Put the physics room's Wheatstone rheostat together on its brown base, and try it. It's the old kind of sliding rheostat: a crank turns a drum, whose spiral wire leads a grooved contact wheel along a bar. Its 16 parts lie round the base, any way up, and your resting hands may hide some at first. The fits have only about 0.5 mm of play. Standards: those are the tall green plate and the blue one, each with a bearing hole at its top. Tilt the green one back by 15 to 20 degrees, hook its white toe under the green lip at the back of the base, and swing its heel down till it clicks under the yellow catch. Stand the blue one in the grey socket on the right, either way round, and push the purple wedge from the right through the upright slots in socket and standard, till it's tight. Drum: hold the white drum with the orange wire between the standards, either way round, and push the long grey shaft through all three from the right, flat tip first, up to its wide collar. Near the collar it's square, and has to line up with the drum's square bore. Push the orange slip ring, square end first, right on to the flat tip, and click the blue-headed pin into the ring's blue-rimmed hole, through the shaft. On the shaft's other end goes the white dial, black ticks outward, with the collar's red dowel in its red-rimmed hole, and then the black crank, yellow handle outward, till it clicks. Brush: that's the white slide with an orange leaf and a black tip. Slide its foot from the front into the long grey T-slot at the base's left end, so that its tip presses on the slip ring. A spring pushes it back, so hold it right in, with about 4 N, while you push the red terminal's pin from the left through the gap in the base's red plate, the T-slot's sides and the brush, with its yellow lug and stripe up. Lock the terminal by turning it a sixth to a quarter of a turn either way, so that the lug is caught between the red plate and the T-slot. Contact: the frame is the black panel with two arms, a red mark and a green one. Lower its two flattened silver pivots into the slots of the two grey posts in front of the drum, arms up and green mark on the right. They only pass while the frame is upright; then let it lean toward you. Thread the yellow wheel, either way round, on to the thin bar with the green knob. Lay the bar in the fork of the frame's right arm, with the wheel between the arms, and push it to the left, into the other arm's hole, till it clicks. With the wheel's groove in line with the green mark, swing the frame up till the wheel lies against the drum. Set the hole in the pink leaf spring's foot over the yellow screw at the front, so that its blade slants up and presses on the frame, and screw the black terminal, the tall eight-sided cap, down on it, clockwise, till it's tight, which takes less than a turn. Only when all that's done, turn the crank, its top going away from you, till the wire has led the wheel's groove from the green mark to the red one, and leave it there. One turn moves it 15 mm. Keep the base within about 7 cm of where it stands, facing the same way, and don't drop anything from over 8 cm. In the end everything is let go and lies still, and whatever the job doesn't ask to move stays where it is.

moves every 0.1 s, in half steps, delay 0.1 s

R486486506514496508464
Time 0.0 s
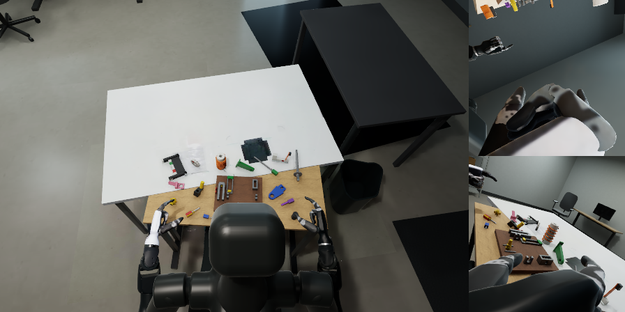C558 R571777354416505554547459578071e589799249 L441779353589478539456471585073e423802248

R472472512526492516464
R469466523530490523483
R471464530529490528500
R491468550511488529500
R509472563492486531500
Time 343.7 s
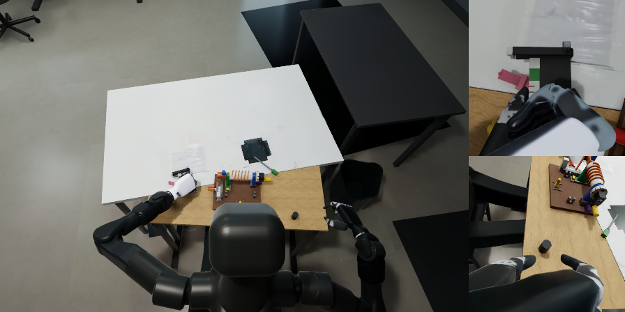C558 R593771346430567524505471596031e619781258 L443805398481587546595504532059e387753316

L531516433499516501490
L530518434499516501490
L525522430497516500490
L521522432497516500490
L518520437497514500490
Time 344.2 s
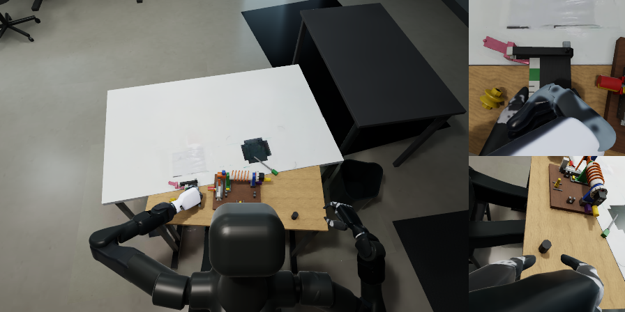C558 R593771346430567524505471596031e619781258 L451808382487587547598505518060e384754311

L517518447499510499490
L516516457
L513516463500502497490
L508512474
L502518486
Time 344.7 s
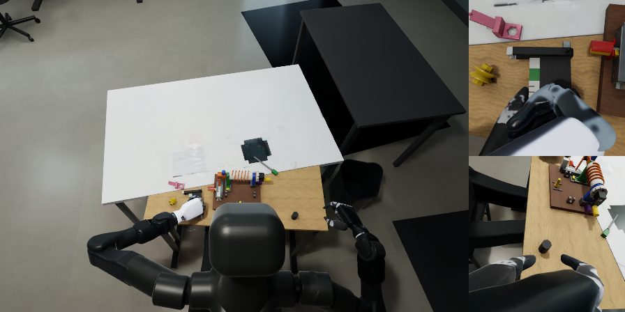C558 R593771346430567524505471596031e619781258 L454811373491587548599504512060e383755308

L500520494
L501520496
L501520496
L504514496e504520490
L503512497e503518489
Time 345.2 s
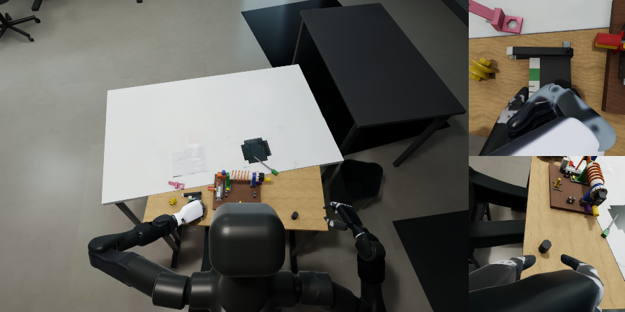C558 R593771346430567524505471596031e619781258 L454814372490587548599504513060e383757307

L503514497
L501516496
L501514496
L501510496
L501508496
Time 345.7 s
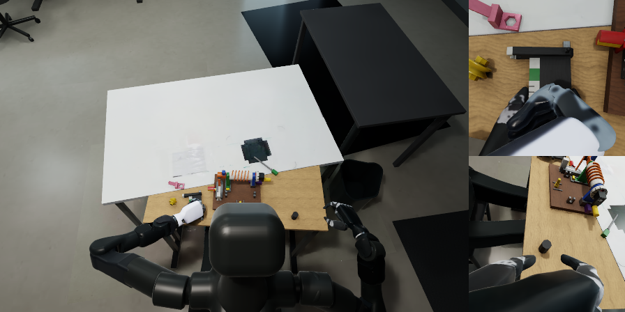C558 R593771346430567524505471596031e619781258 L454816372490587548599504514060e384759306

L503504497
L503504497
L503502497
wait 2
L501502499500502500517
L500500500500502500517
L499500501500500500512
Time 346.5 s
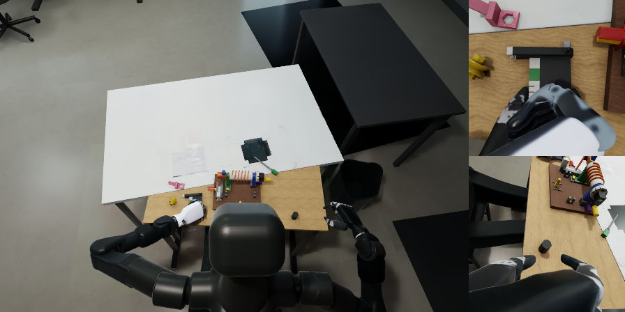C558 R593771346430567524505471596031e619781258 L454817372491587548599504513063e384760305

L499500501500500500505
hold
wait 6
L497482492500494494500
L495466485500490492500
L494466483497482483500
